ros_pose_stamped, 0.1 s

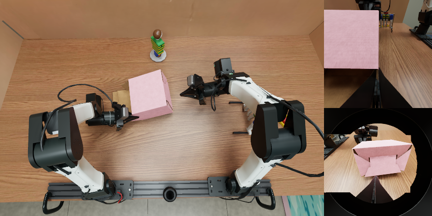R 361 -63 112, 2 91 -41, 100 -3 -1, 0. L 287 136 58, 12 -95 -30, -99 -12 1, 3. Camera 55 32 784, 35 -1 -94, -3 -100 0
right_pose: {position: {x: 0.3614, y: -0.0629, z: 0.1122}, orientation: {x: -0.604, y: -0.584, z: -0.384, w: 0.382}}
right_gripper: {position: 0.0000}
left_pose: {position: {x: 0.2872, y: 0.1365, z: 0.0576}, orientation: {x: 0.606, y: -0.533, z: 0.441, w: 0.393}}
left_gripper: {position: 0.0026}

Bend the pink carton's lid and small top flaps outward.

right_pose: {position: {x: 0.3652, y: -0.0633, z: 0.1188}, orientation: {x: -0.595, y: -0.579, z: -0.397, w: 0.390}}
left_pose: {position: {x: 0.2880, y: 0.1345, z: 0.0605}, orientation: {x: 0.601, y: -0.532, z: 0.447, w: 0.395}}
left_gripper: {position: 0.0000}
